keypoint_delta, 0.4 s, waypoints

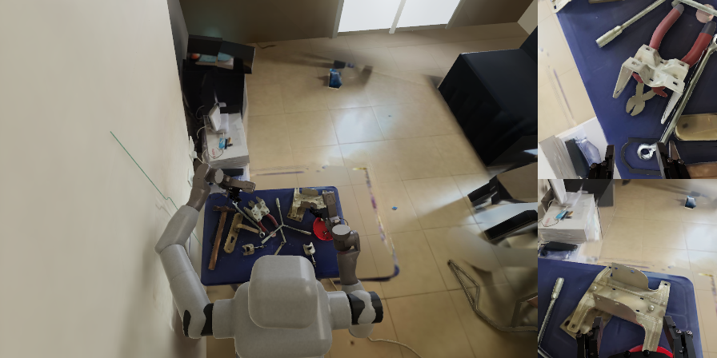R 219 1199 567, -18 58 79, 97 0 22, 70. L -154 1228 644, 37 93 9, -27 20 -94, 48. Camera 1348, -1 86 51, 100 2 0

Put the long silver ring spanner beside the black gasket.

L507495483433502474485520436
